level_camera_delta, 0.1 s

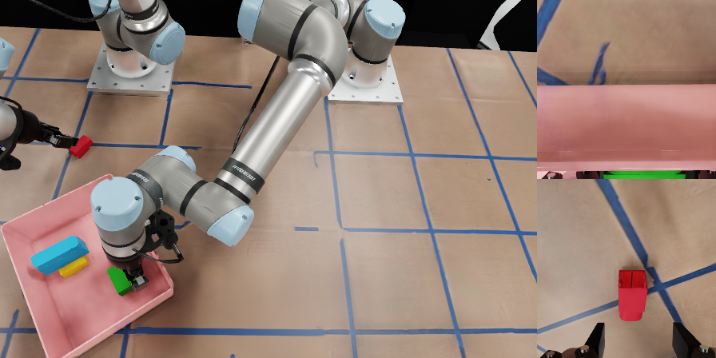R -469 747 531, 23 86 45, -89 0 46, 59. L -256 806 201, -17 98 -12, 57 0 -82, 62. Camera 825, 6 87 49, 100 -7 0

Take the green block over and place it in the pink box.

R500500500500500500501 L500505500500500500460
